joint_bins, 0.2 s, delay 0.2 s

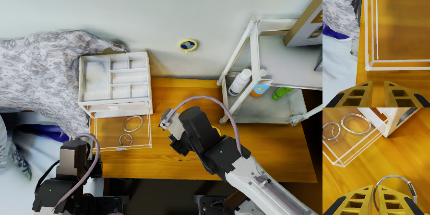R joints 35 66 38 -27 -6 -15, 230 -47 114, 40 42 -81, 78 -63 6, 4. L joints -5 35 16 -46 -3 -7, 159 227 44, 43 3 -90, 6 -100 0, 12. Camera 65 -4 776, 35 0 -94, -1 -100 0

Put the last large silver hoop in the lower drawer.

134 139 140 125 127 126 4 128 128 128 128 128 128 31
